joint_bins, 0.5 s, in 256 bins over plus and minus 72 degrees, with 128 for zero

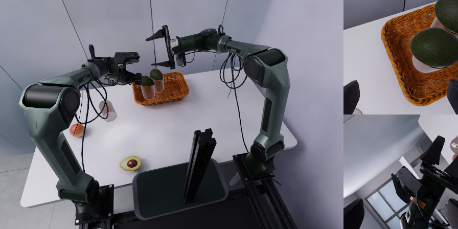R joints 16 114 -93 81 56 25, 437 9 324, 23 94 -25, -60 -7 -80, 89. L joints -18 105 -78 -4 31 1, 452 128 176, 51 -26 -82, -34 -94 8, 99. Camera -202 70 727, 60 -13 -79, -22 -98 0

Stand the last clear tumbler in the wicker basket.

128 129 127 128 128 129 228 139 119 143 152 145 82 234
